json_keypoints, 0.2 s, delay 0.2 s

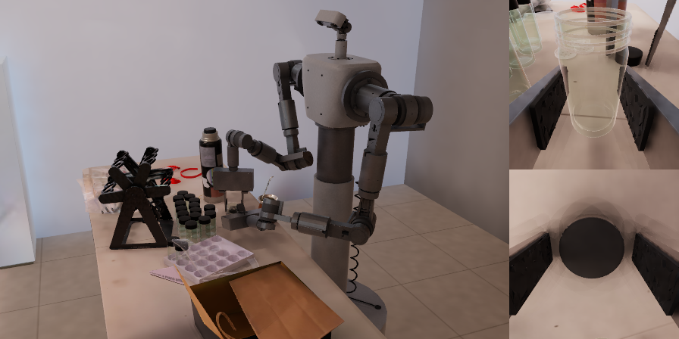R 347 -217 17, -1 0 -100, -90 43 1, 61. L 394 -83 51, 8 -96 -28, -100 -9 1, 36. Camera 939 1680 916, -32 -88 -34, -94 34 0
{"right": {"points": [348.3, -216.8, 137.1, 383.2, -234.8, 16.8, 310.5, -199.9, 17.5]}, "left": {"points": [383.8, 31.8, 84.7, 365.7, -85.4, 51.3, 421.9, -80.3, 50.6]}}

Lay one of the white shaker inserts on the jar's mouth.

{"right": {"points": [368.3, -210.8, 151.2, 390.4, -232.0, 28.4, 320.1, -193.9, 35.4]}, "left": {"points": [382.9, 29.8, 86.5, 368.8, -87.1, 53.2, 416.2, -83.0, 52.7]}}
